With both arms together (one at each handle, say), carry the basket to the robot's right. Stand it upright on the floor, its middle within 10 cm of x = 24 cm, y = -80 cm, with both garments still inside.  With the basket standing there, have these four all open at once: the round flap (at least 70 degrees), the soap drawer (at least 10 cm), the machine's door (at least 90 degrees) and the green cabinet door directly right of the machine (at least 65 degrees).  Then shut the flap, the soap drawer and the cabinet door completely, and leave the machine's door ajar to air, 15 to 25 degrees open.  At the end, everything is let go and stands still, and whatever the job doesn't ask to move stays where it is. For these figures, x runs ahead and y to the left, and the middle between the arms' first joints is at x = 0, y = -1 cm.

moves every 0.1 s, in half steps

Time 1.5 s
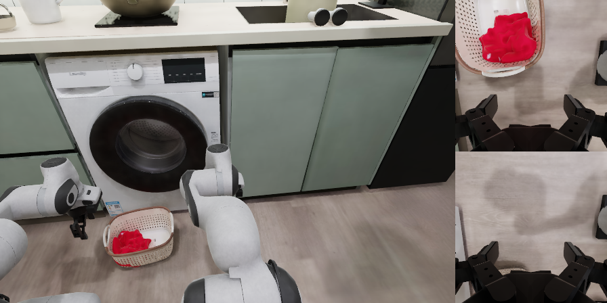C538 R496709416502600500514500401085e509624299 L369710399499600499512499401085e385624283

R494502501502494500500 L498504502498494498500
R487506504502490500500 L497506504495490495500
R470514507504478499500 L494516509490478488500
R459518511507466497500 L491520515485468483500
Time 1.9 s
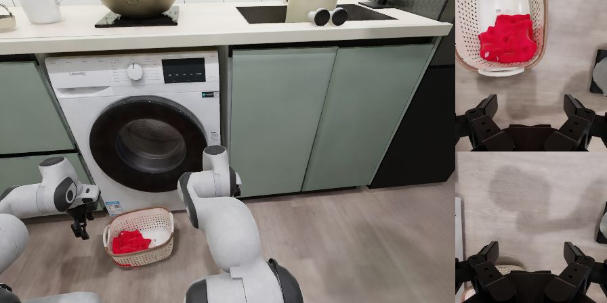C538 R492710417502600502526502403085e510624299 L368712400505600494524493403085e385622288

R446524517511456498491 L487526518482460478491
R442528518513450498491 L486528520478454476491
R438530517513448498490 L488528520478452476488
R436530517513448496500 L488528520478454476495
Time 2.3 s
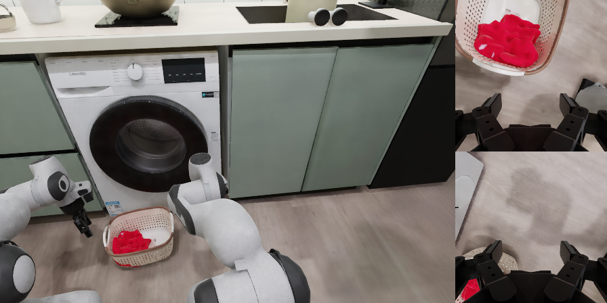C538 R479715420501599512559509420074e514623302 L365718404526595485552473419073e382617305

R438528519511448496491 L488528520478454476492
R438530519511446496495 L486528520478452476500
R438530519511446498492 L486528522478452476492
R436530519513448498495 L488528522480454476500
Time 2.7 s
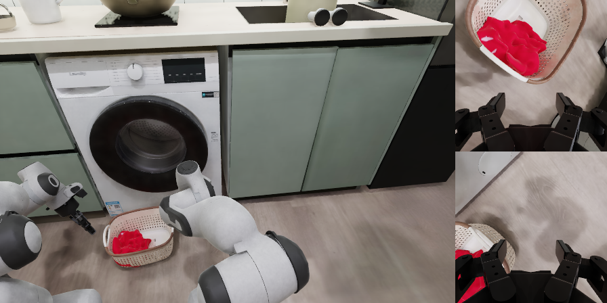C538 R468720424498598519583512446065e515620309 L363724407545588483569454444066e377616318

R438528517513448498493 L488528522480454476492
R438528517513448498500 L488528522480452476500
R438528519511448498493 L488528522478452474492
R438530519511448498495 L488528522478452474495
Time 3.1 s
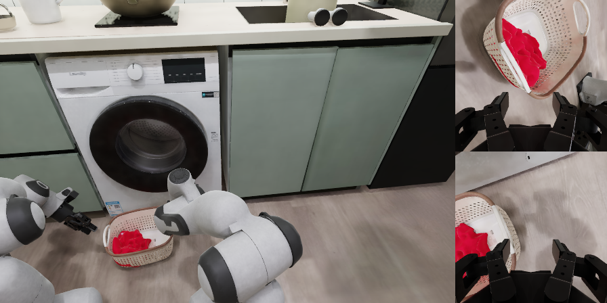C538 R453726427490596526598514488055e514618320 L360731411567574492572433483055e371617331

R442526518511452498493 L486526522480456478492
R448524515510458500500 L488524520483460481500
R461518513506466499500 L493516517487470483495
R468516510504472499500 L494516513490476486500
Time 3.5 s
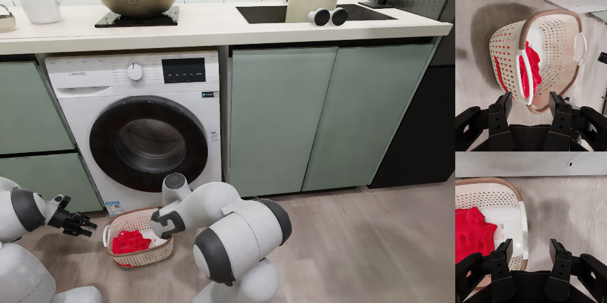C538 R443731430483595528598512518049e511616329 L358736415577564503564423509048e367619339

R478508508502482498500 L494510509494484491500
R485504505502490500500 L497504506495488495500
R494502501 L498500502496494497500
R496502501
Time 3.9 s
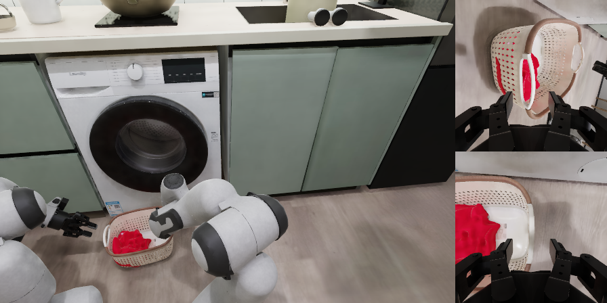C538 R441732431482594528596512524049e509616332 L357736416578562506560422516047e366620341

hold
hold
R497508504 L508504503
R495516507 L516506503502502500500
R492530513500500500494 L531514506
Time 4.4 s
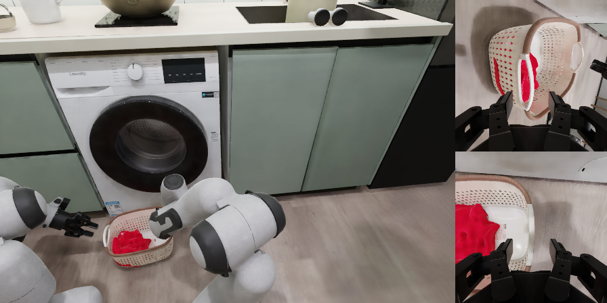C538 R441733431482594528596512524049e509616333 L359737416579561506560422515047e366620341

R489538514500500502494 L540522505
R489542514500500502492 L542526504500500500492
R489542514 L538528503500500500492
R490534512502500500493 L528524503502500500491
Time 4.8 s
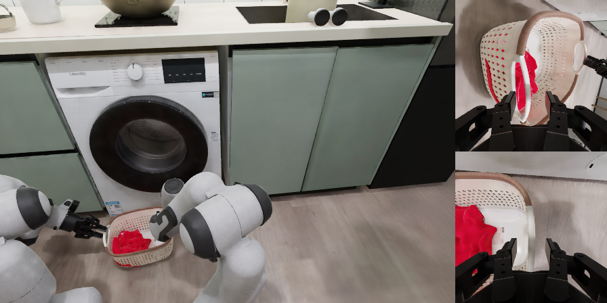C538 R439742434481594528596512524039e502616342 L367742417579561505560421515039e367620342

R492528511 L524522502
R495516505 L516514501
R497510504 L510508502
R498504502500500500464 L504504503500500500464
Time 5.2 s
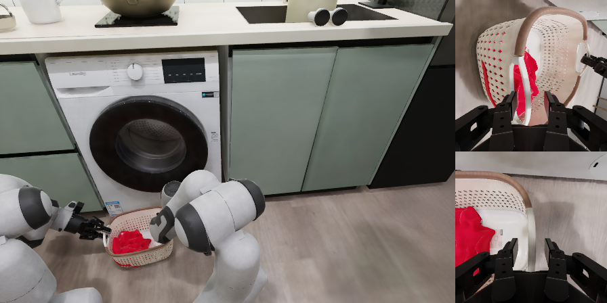C538 R438745435481594529596512524034e499616346 L370745417579561506560421515035e368620343

R498502500498500500464 L500502502500500500464
R498500500500500500468 L500502502500500500466
R498500502500500500477 L500500502500500500475
R500502500500500500487 L500500500500500500484
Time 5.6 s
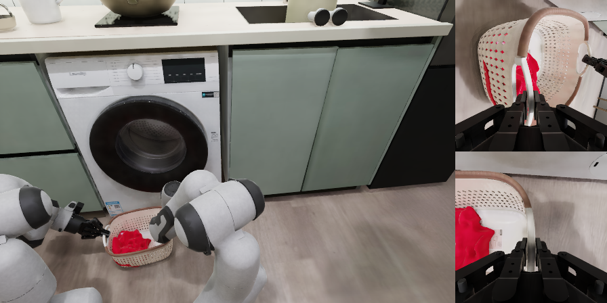C538 R438745435481594528596512524011e499616346 L370745417578562506560422515008e368620343

R498500500500500500490 L504498499500500500492
R498500500500500500490 L504496499500500500493
R498500500500500500490 L504496499500500500493
L504498501
L504498501
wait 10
R499492496 L505490497
R501484494 L507480493
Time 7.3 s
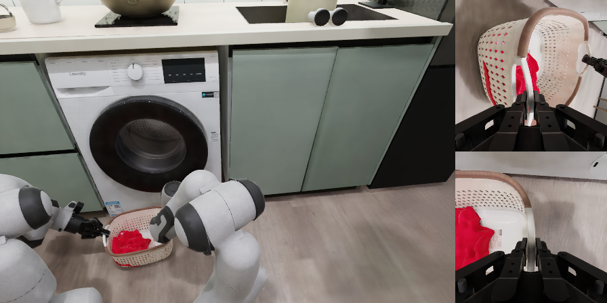C538 R438745435481594528596512524011e500616345 L370744417578562506561422515008e368620342

R507460485 L513458486
R510444479 L516444481
R510444477 L516444479
R508454481 L511454482
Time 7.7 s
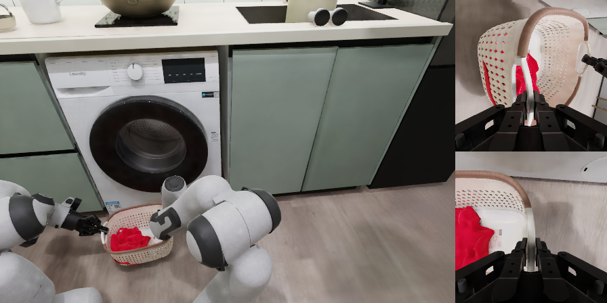C538 R440735432481594528596512524011e507616336 L372734414578562506561422515008e371617333

R504472487 L508472487
R501480492 L508480491
R499492496 L505492495
R498498498 L502498498
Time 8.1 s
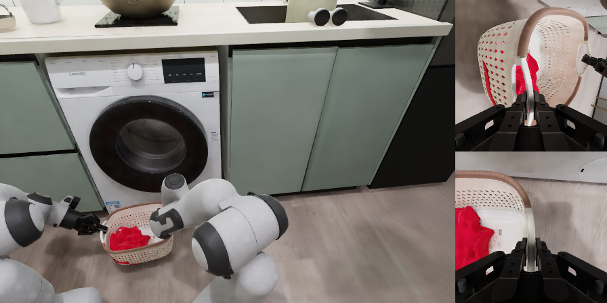C538 R441732431481594528596512524011e510616332 L373731412578562506561422515008e372616329

L502500498
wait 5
R511498496 L517498497
R523498494 L530498493
R559498488500498500490 L566498482500498498493
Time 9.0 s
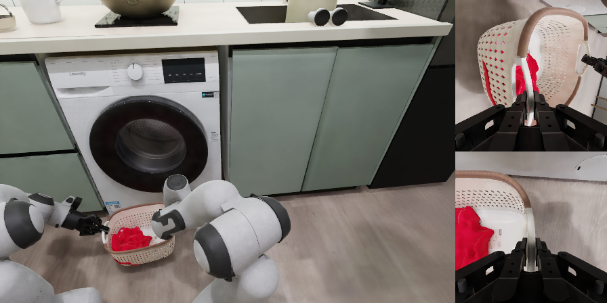C538 R445732430481594528596512524011e512616330 L376731412578562506560422515008e374616326

R582496484500496500490 L590498474
R611496482500494500490 L619498471500496500493
R623496486 L631498475500496500493
R631496497 L636498490
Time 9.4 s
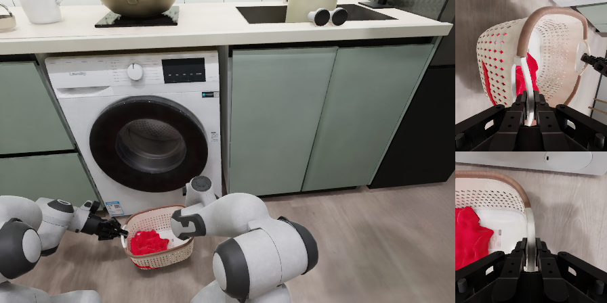C538 R467732427481594527596512527011e523619318 L400731407579561508560421516008e379616315

R629496505500498500490 L634498500500496500493
R628496513 L632496510
R630496513 L634496512
R628496513 L632498512
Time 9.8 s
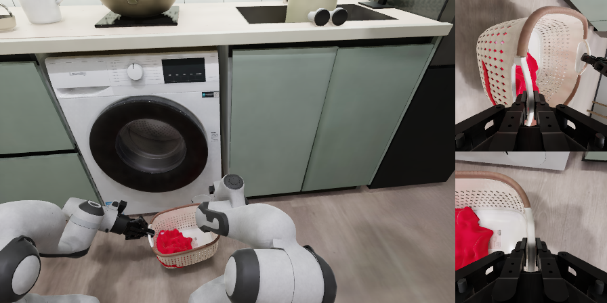C538 R494731429481594527595512528011e528623309 L427730408578561509560422517008e383616311

R629496515502498502490 L632498514
R630496513 L632498514
R630498511 L632498514
R629498505500502500490 L630500511
